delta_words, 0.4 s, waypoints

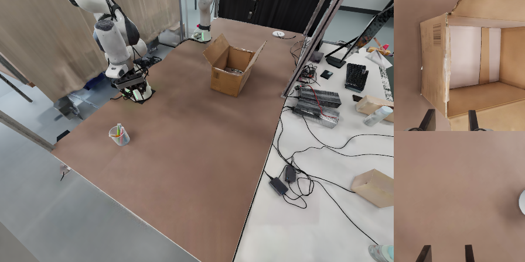R -323 589 639, 6 100 -5, -90 3 -44, 36. L 389 464 1358, -25 85 -47, -40 -53 -75, 34. Camera 849, -1 82 58, 100 1 0

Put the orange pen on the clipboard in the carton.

R left 117 down 18 near 42 tipaway 3 cw 24 tipleft 2 close 1 L near 1 tipaway 0 open 1
